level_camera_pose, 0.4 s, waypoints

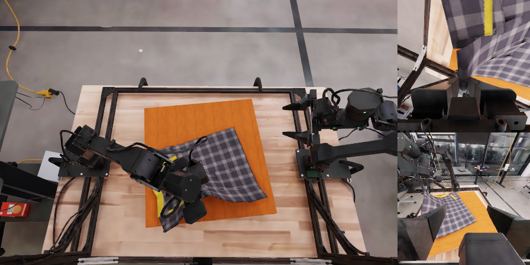R 261 650 330, -94 33 13, 13 0 99, 80. L 4 749 131, 56 82 -8, -32 30 90, 12. Camera 1024, 0 91 41, 100 0 0
R565662332406533513513500599080 L501687283556582492468530590012

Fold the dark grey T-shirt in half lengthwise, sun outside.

R565663332406532513514500599080 L496680300559579484470540586000
